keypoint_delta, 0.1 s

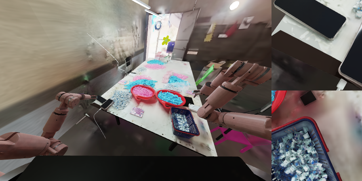R 505 414 428, 27 90 35, 80 -1 -60, 81. L -441 524 573, -2 69 73, 100 0 2, 81. Base. Camera 704, 0 61 80, 100 0 0

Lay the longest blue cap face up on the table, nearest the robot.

R500500500500500500500500500 L500500500 B510498508
